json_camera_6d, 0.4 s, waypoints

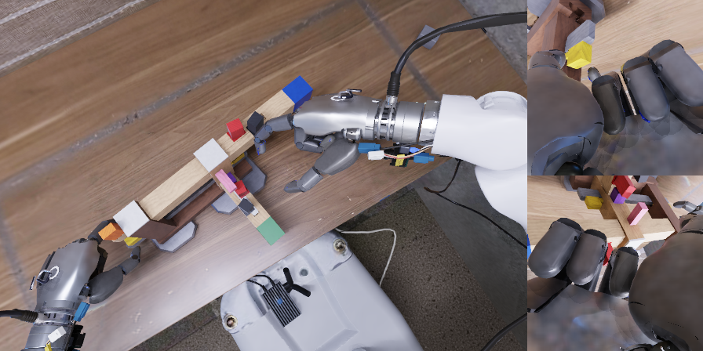R 25 -11 521, -60 64 47, 51 77 -38, 65, tips -29 -126 240, -28 -199 240, -4 -138 138, 19 -142 130, 32 -145 124. L -250 123 630, 38 -12 92, -56 -82 13, 33, tips -49 146 229, -47 185 230, -18 138 131, 4 142 127, 22 144 123. Camera 768, 0 -21 -98
{"right": {"position": [0.025, -0.011, 0.521], "rotation": [0.607, -0.014, 0.794, 0.515, 0.768, -0.380], "gripper": 0.065, "thumb": [-0.029, -0.126, 0.240], "index": [-0.028, -0.199, 0.240], "middle": [-0.004, -0.138, 0.138], "ring": [0.019, -0.142, 0.130], "little": [0.032, -0.145, 0.124]}, "left": {"position": [-0.250, 0.123, 0.630], "rotation": [-0.734, 0.564, 0.378, -0.562, -0.817, 0.128], "gripper": 0.033, "thumb": [-0.049, 0.146, 0.229], "index": [-0.047, 0.185, 0.230], "middle": [-0.018, 0.138, 0.131], "ring": [0.004, 0.142, 0.127], "little": [0.022, 0.144, 0.123]}}

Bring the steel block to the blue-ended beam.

{"right": {"position": [0.107, -0.081, 0.533], "rotation": [0.715, 0.032, 0.698, 0.374, 0.826, -0.421], "gripper": 0.068, "thumb": [-0.029, -0.127, 0.240], "index": [-0.028, -0.199, 0.240], "middle": [-0.004, -0.138, 0.138], "ring": [0.019, -0.142, 0.130], "little": [0.032, -0.145, 0.124]}, "left": {"position": [-0.277, 0.135, 0.607], "rotation": [-0.736, 0.570, 0.365, -0.568, -0.813, 0.125], "gripper": 0.036, "thumb": [-0.049, 0.146, 0.229], "index": [-0.047, 0.185, 0.230], "middle": [-0.018, 0.138, 0.131], "ring": [0.004, 0.142, 0.127], "little": [0.022, 0.145, 0.123]}}
